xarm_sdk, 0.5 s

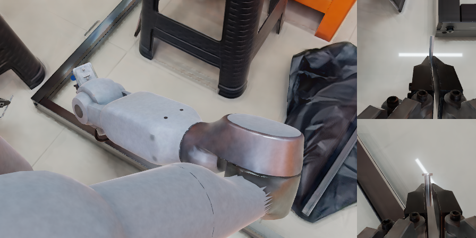R 314 140 88, 19 42 -89, 91 -42 -1, 8. L 176 349 100, 52 6 -85, 11 -99 0, 3. Camera 83 -309 951, 35 27 -89, 61 -79 0
right.set_servo_cartesian([314.2, 140.2, 88.2, -179.6, -27.5, 64.7])
right.set_gripper_position(64)
left.set_servo_cartesian([176.4, 348.6, 100.5, -179.9, -31.8, 6.1])
left.set_gripper_position(23)

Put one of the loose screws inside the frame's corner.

right.set_servo_cartesian([325.4, 200.7, 62.7, -179.9, -27.5, 65.0])
right.set_gripper_position(0)
left.set_servo_cartesian([176.6, 348.7, 100.6, -179.8, -31.8, 6.1])
left.set_gripper_position(0)
